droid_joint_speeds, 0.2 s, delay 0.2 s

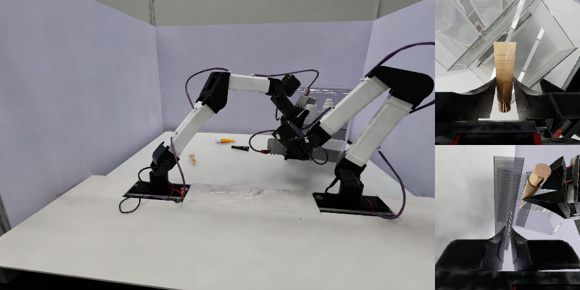R joints 68 67 15 2 68 -43, 219 -214 103, 95 -15 -27, 28 -1 96, 8. L joints -55 134 128 -41 9 9, 326 -193 136, 26 -64 -72, -92 -38 0, 39. Camera -674 9 403, 94 13 -32, 14 -99 0

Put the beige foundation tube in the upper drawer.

[0.00, 0.00, 0.00, 0.00, 0.00, 0.00, 1.00, -0.02, 0.03, -0.30, 0.34, 0.06, -0.04, 0.75]
